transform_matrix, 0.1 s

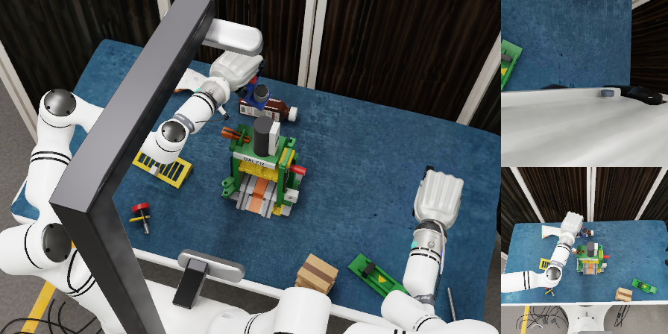R 425 -387 282, 46 30 -84, 88 0 48, 39, tips -14 74 141, -26 128 140, -27 81 80, -45 84 77, -63 89 72. L 561 40 312, 25 -22 -94, 90 -31 31, 40, tips 11 74 141, 25 130 140, 30 85 81, 49 88 78, 67 93 74. Camera -295 -242 1502, 47 16 -87, 31 -95 0
right matrix: -0.142 0.878 0.456 0.425 0.954 -0.002 0.301 -0.387 0.266 0.478 -0.837 0.282; gripper: 0.039; thumb: -0.014 0.074 0.141; index: -0.026 0.128 0.140; middle: -0.027 0.081 0.080; ring: -0.045 0.084 0.077; little: -0.063 0.089 0.072
left matrix: 0.360 0.898 0.254 0.561 0.926 -0.310 -0.216 0.040 -0.115 0.313 -0.943 0.312; gripper: 0.040; thumb: 0.011 0.074 0.141; index: 0.025 0.130 0.140; middle: 0.030 0.085 0.081; ring: 0.049 0.088 0.078; little: 0.067 0.093 0.074

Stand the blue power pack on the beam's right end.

right matrix: -0.142 0.878 0.457 0.425 0.954 -0.002 0.301 -0.387 0.265 0.478 -0.837 0.282; gripper: 0.045
left matrix: 0.340 0.908 0.244 0.559 0.930 -0.285 -0.234 0.010 -0.143 0.306 -0.941 0.323; gripper: 0.019; thumb: 0.011 0.073 0.141; index: 0.025 0.129 0.140
